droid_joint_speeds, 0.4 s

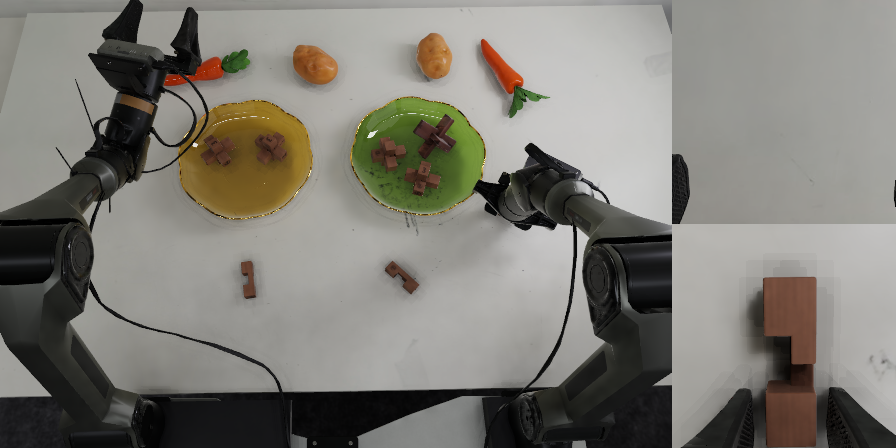R joints 2 107 -52 -16 28 47, 348 -314 13, 22 -13 -97, -52 -85 -1, 31. L joints 1 115 -66 20 -64 -23, 557 243 286, 92 -27 29, -32 -94 12, 86. Camera 0 0 850, 37 -1 -93, -2 -100 0

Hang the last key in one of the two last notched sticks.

[0.15, -0.37, -0.07, 0.40, 0.17, -0.28, 0.64, -0.34, -0.35, 0.32, -0.41, 1.04, 0.94, 0.14]
